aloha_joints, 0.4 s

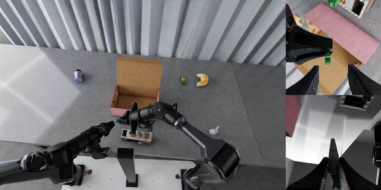R joints 42 88 -68 47 48 104, 206 55 156, 6 75 -66, -100 0 -10, 14. L joints -74 46 -41 40 49 73, 165 108 193, 69 -51 -52, 4 74 -67, 40. Camera -100 -31 834, 56 -1 -83, 3 -100 3
[-1.295, 0.801, -0.721, 0.695, 0.862, 1.276, 0.40, 0.741, 1.528, -1.180, 0.817, 0.836, 1.815, 0.14]

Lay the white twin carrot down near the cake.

[-1.049, 0.778, -0.731, 0.523, 0.866, 1.103, 0.50, 0.679, 1.495, -1.215, 0.633, 0.950, 1.464, 0.00]
